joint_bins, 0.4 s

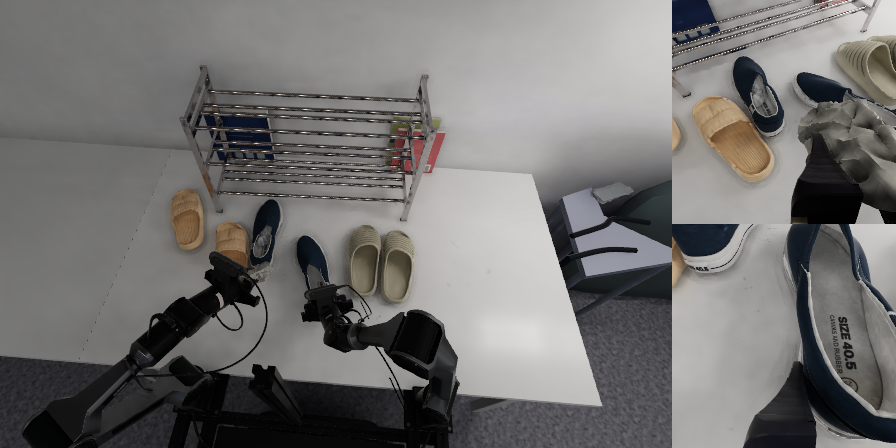R joints 66 107 -42 79 -33 -41, 253 0 31, 68 26 -69, 34 -94 -2, 69. L joints -32 47 -33 12 29 -14, 232 178 212, 71 -33 -62, -43 -90 -1, 28. Camera -134 -47 1042, 54 2 -84, 6 -100 2

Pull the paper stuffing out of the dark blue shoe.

127 128 129 124 128 133 72 128 128 128 128 128 128 60
